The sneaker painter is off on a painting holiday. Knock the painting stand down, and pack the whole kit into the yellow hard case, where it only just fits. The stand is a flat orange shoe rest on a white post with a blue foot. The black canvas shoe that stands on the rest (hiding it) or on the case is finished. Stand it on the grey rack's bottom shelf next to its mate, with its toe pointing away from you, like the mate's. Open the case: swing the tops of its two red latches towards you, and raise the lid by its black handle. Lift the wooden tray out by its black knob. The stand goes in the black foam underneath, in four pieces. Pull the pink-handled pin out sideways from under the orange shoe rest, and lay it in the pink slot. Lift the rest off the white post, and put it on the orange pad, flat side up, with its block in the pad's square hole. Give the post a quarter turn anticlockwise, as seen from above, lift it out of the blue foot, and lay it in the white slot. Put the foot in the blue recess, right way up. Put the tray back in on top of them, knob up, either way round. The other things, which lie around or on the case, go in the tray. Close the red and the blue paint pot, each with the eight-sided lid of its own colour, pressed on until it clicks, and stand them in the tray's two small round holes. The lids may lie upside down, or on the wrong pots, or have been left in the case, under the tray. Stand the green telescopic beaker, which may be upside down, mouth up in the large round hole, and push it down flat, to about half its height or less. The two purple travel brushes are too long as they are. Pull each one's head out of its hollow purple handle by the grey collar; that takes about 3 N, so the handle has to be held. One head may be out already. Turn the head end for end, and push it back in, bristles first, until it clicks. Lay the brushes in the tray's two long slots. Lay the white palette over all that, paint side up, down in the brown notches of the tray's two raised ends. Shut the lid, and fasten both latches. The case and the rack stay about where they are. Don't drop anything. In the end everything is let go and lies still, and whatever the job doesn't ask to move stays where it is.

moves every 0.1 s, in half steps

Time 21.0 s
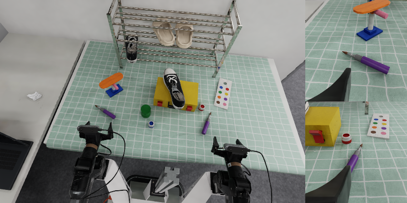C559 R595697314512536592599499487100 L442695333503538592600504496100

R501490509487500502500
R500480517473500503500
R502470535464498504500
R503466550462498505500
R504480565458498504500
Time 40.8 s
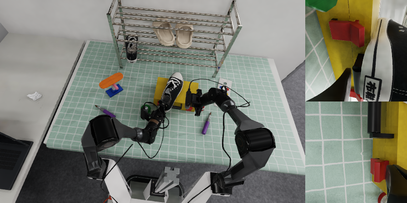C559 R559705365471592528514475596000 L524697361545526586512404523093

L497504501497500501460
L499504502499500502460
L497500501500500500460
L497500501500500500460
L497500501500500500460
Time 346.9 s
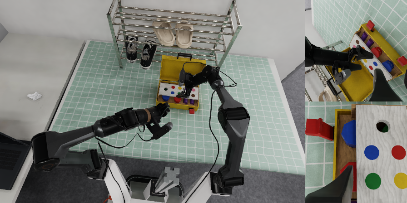C559 R544703391446582516516491598095 L519664333559566546435573479032

R505478510508502496460
R506454519515502493460
R512416532527504489460
R514390539537506486470
R510378542542508483483
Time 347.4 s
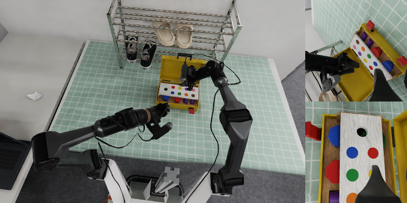C559 R547689396451582530516475595033 L519664333559566546435573479032

R512374545542508483494
R509386546542508483500
R511398546542510483500
R511430546542510483500
R511454551544510484500
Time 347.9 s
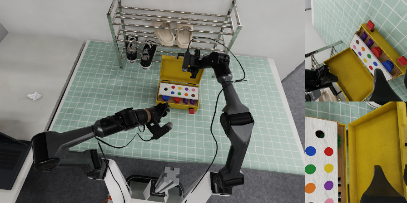C559 R550668406462574556515445582030 L519664333559566546435573479032

R511474553545508482500
R511490553545506482500
R508498554545506480500
R508500556545506482500
R502504554537506486500
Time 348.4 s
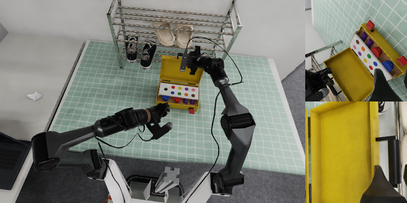C559 R552666415472559575511424564030 L519664333559566546435573479032

R498506548527504490500
R493514542517502493500
R490522533510502495500
R489518526508500496500
R487512523
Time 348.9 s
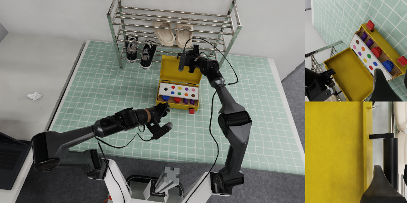C559 R553667423476551583508416554030 L519664333559566546435573479032

R486510522
R486512521
R486516521
R487516519
R488514515
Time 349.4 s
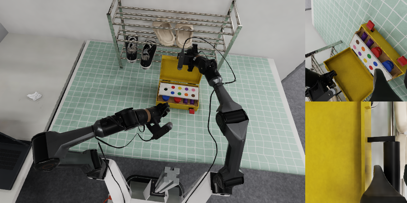C559 R552668426476550584508415552030 L519664333559566546435573479032

R488510509
R490508505
R490508503
R490510503
R490510503
R492508504
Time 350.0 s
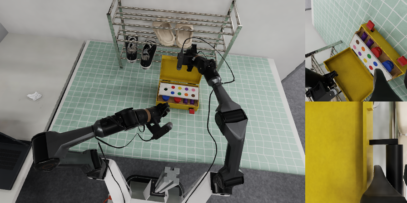C559 R551669426476550583507415553030 L519664333559566546435573479032

R497504503
hold
hold
hold
hold
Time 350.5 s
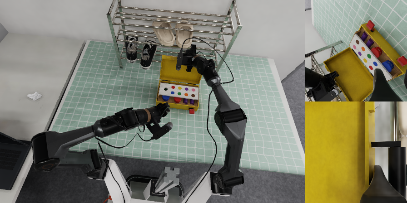C559 R551670427476549583508415552030 L519664333559566546435573479032

hold
R500500500498500499470
R500500500498500499470
R500502500497500501483
R499500497498500499483
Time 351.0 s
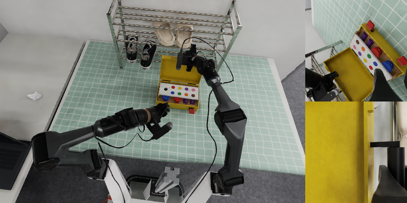C559 R551669427476550583508415553017 L519664333559566546435573479032

R499500497500500500483
R495498473491500501490
R492494444484500503490
R489496418475500504490
R486500404471500504490
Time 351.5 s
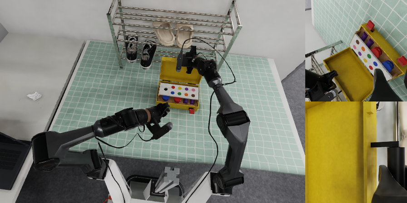C559 R549668420476555580509419558017 L519664333559566546435573479032

R486504404471500504490
R486514404471500504490
R484520403471500504490
R484526403471500504490
R484534403470500506490
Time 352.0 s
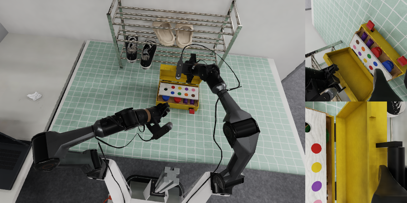C559 R547670402474567570510430571017 L519664333559566546435573479032

R485542405470500506490
R486546408471500504490
R485554412468500506490
R487562412468500506490
R486568414468500506490
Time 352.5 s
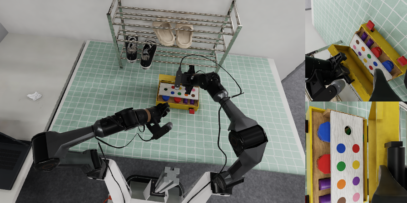C559 R544677386472576558512442581017 L519664333559566546435573479032

R486576421468500506490
R487582425466500505490
R489584430468500506490
R491594437468500506490
R492600444468500506490
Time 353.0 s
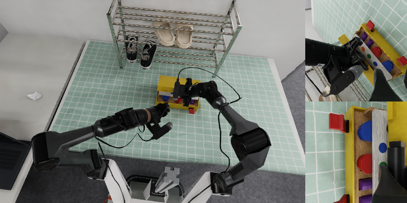C559 R542691373470585544513459590017 L519664333559566546435573479032

R493594455471500504490
R494568470480500503490
R497560480484500503490
R497556484486500503490
R497554486486500503490
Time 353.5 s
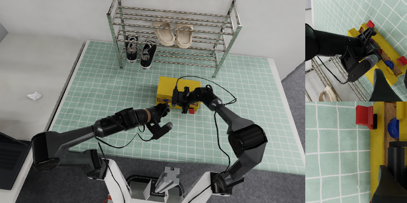C559 R541702368469589532514471595017 L519664333559566546435573479032

R498550489489500502490
R498540493491500501490
R498534495493500502490
R499530497495500502490
R499528497495500502490
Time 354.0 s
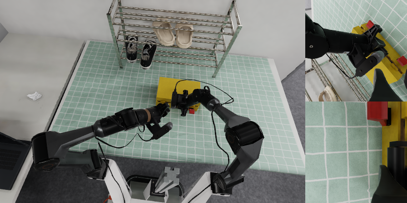C559 R541709366468591526514478596017 L519664333559566546435573479032

R499526497
R499526497495500502490
R498522499
R498516499
R500510500
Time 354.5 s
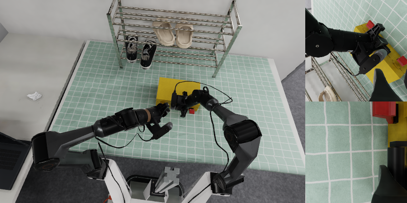C559 R541712365468592523514480597017 L519664333559566546435573479032

R500506500
R500506500
R500506500
R500506500
R500504500
hold
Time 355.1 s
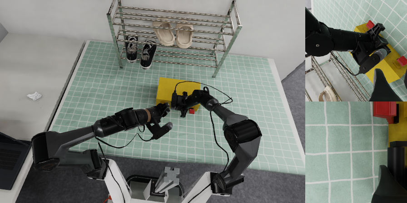C559 R541713365467591523514480597017 L519664333559566546435573479032

hold
hold
hold
hold
R500502500500502500514 L501514509494494500469
R500502500500502500511 L500530517487488500469
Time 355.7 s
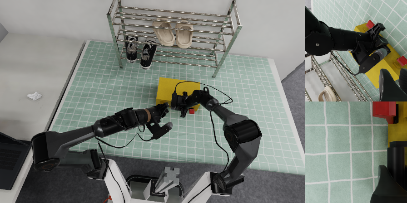C559 R541713365467591524515480597023 L519664333559566546435573478009

R500502500500502500509 L501554526477480500483
R499502496 L506574532468474499500
R511476487 L507584534463470497500
R522450480 L507584534461470497500
R544444465 L508574531465472496500
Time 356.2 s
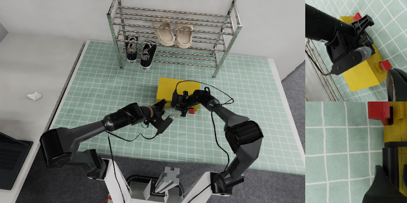C559 R542709365466590526516478596028 L519678340551575542442566452000

R566448452 L508564526470476496500
R577460445 L506558524474478497500
R558476457497496497500 L507542517482486498500
R550504461497496497472 L506544519480484497500
R548530460498496499472 L505548521478482496500
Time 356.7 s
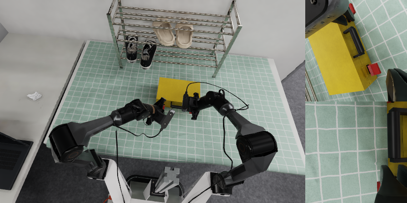C559 R554705357467591525516480597007 L519687344546581536450557435000

R553544459498498499487 L506552524475480498500
R544554473 L507562528472478496500
R531560484 L507568534469474497500
R517540493 L509572539468472495500
R508522496 L510566538468472495500
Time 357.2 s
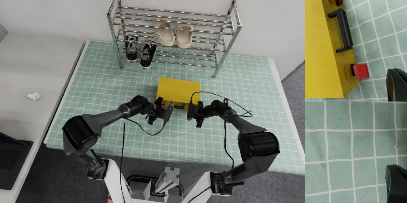C559 R561716353467591525515479597000 L519701349541588526464542416000

R503504497 L511546529476480496500
R503500497 L510538525481484495500
R504500495 L509536522482486498500
R503500497 L506536519484486498500
R501500496 L505532517484488498500
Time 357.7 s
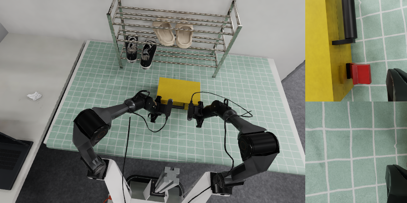C559 R561716353467591525515479596000 L519709354540590519476531408000

R499500496 L505526510487492500500
R499500496 L506520508488492498500
L504520506490494499500
L504520508490494499500
L504520508489494500500
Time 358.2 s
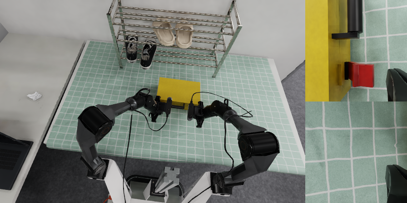C559 R561716353467591525515479597000 L520713356540590516482525405000

L504520508489494500500
L502514505491496501500
L504510501494498500500
L504506499
L503504499
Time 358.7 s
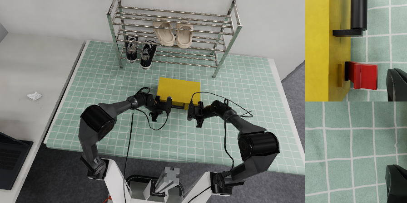C559 R561716353467591525515479597000 L520714357539591514484522404000

L503504499
L502504501
L502504501
hold
hold
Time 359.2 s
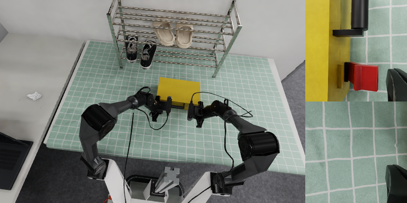C559 R561716353467591525515479597000 L520715357539591513484521403000

hold
hold
L500498511
L500498523
L501488528
L501480526
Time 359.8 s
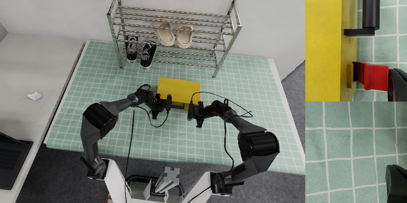C559 R561716353467591525515479597000 L520714360539591512484520403000

L503478522
L503476527
L502478530506498500500
L501482532509498499500
L501486532509498499500
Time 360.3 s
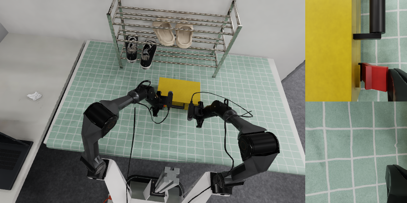C559 R561716353467591525515479597000 L521711362539591510483518403000

L499492527506498500500
L498494523506498500500
L496498518506498500500
L496500516506498500500
L496500516506498500500
L496500516506498500500
L497498514506498500500
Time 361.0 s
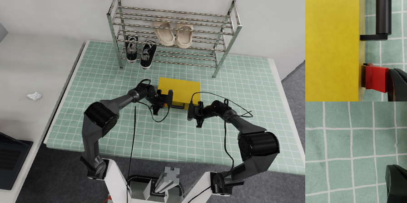C559 R561716353467591525515479597000 L521710364540591511483519403000

L498500512
L497500509
L499500504
hold
hold
R502500511 L498488482
